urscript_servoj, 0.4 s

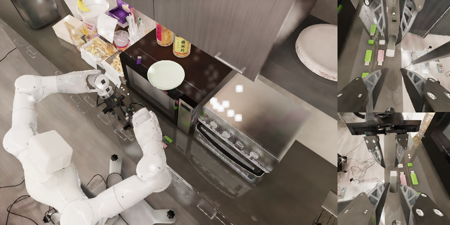R joints 14 -71 -30 -85 82 25 28, 443 109 66, 3 58 -81, 100 -7 -1, 18. L joints 1 -30 10 -90 -37 21 -63, 434 176 41, 1 -50 -87, -100 -3 0, 32. Camera 123 -486 1242, 37 35 -86, 69 -72 0
servoj([0.2484, -1.2330, -0.5253, -1.4812, 1.4231, 0.4322, 0.4971]) # right
rq_move(195) # right
servoj([0.0226, -0.5190, 0.1772, -1.5744, -0.6515, 0.3659, -1.1016]) # left
rq_move(148) # left

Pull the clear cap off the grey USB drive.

servoj([0.1607, -1.2507, -0.5227, -1.4228, 1.3152, 0.3466, 0.5539]) # right
rq_move(255) # right
rq_move(146) # left
